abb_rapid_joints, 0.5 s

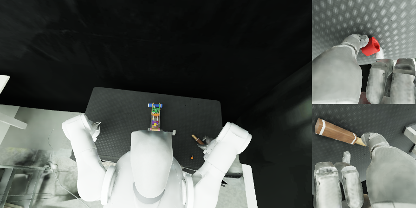R joints 123 -27 -110 115 3 -56 19, 313 -363 76, 6 27 -96, -71 69 15, 38, tips -45 -73 198, -41 -118 197, -21 -77 97, -3 -80 91, 17 -87 79. L joints 96 -35 -88 75 38 -38 -25, 288 556 12, 0 0 -100, -43 90 0, 21, tips -43 86 193, -41 115 194, -20 80 100, 0 82 92, 19 85 84. Camera 52 -12 1242, 43 2 -90, 10 -99 2
T_ROB_R: MoveAbsJ [122.9,-26.8,-110.0,114.6,2.6,-55.9,18.7], vmax, fine, tool0;
T_ROB_R: g_MoveTo 37.9;
T_ROB_R: Set_thumb [-44.9,-73.3,198.2];
T_ROB_R: Set_index [-41.4,-118.5,197.2];
T_ROB_R: Set_middle [-21.3,-76.7,97.2];
T_ROB_R: Set_ring [-2.9,-80.1,91.4];
T_ROB_R: Set_little [17.1,-86.8,79.3];
T_ROB_L: MoveAbsJ [96.3,-34.6,-87.7,74.8,38.1,-38.2,-24.9], vmax, fine, tool0;
T_ROB_L: g_MoveTo 21.3;
T_ROB_L: Set_thumb [-42.8,85.6,192.8];
T_ROB_L: Set_index [-41.4,114.6,193.7];
T_ROB_L: Set_middle [-20.3,79.6,100.4];
T_ROB_L: Set_ring [-0.1,81.9,91.5];
T_ROB_L: Set_little [19.0,85.3,84.0];

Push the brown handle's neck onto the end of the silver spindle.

T_ROB_R: MoveAbsJ [128.6,-40.5,-106.7,115.0,-23.7,-52.0,0.2], vmax, fine, tool0;
T_ROB_R: g_MoveTo 36.8;
T_ROB_R: Set_thumb [-45.4,-72.4,198.5];
T_ROB_R: Set_index [-41.2,-117.8,197.0];
T_ROB_R: Set_middle [-21.4,-76.8,97.0];
T_ROB_L: g_MoveTo 0.0;
T_ROB_L: Set_thumb [-42.9,85.5,192.8];
T_ROB_L: Set_ring [0.0,81.9,91.6];
T_ROB_L: Set_little [18.9,85.4,83.9];
